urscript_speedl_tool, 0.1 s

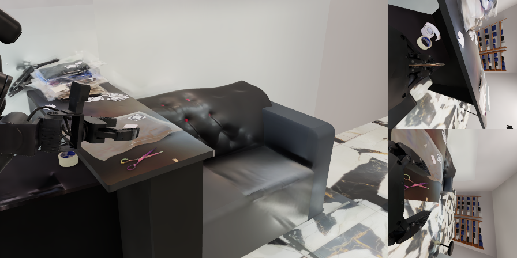R -186 450 1021, 67 26 70, 73 -1 -69, 103. L -737 679 1488, 86 50 12, 9 9 -99, 7. Camera 944, 0 41 91, 100 0 0

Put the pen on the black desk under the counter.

speedl(in_tool([0.000, 0.000, 0.000, 0.00, 0.00, 0.00]), a=5) # right
rq_move(0) # right
speedl(in_tool([-0.186, -0.079, 0.270, 0.48, 0.07, -0.32]), a=5) # left
rq_move(255) # left
